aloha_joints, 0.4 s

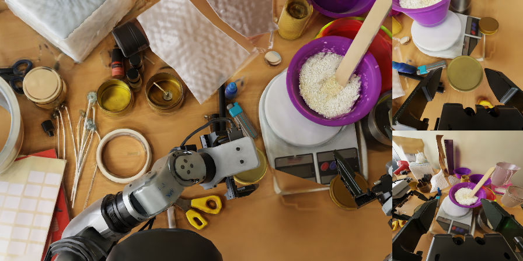R joints -7 -21 -58 -36 5 53 79, 237 -277 179, 88 36 -30, 38 -93 -2, 82. L joints -50 11 -44 -14 -12 70 -29, 235 -113 55, 15 -71 -68, -98 -20 0, 80. Camera 105 -20 954, 21 -1 -98, -4 -100 0
[-0.871, 0.186, -0.764, -0.247, -0.216, 1.224, -0.499, 0.98, -0.125, -0.369, -1.017, -0.628, 0.096, 0.925, 1.377, 1.00]

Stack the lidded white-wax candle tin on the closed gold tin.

[-0.746, 0.035, -0.599, -0.568, -0.441, 1.617, 0.002, 0.98, -0.125, -0.369, -1.017, -0.628, 0.096, 0.925, 1.377, 1.00]
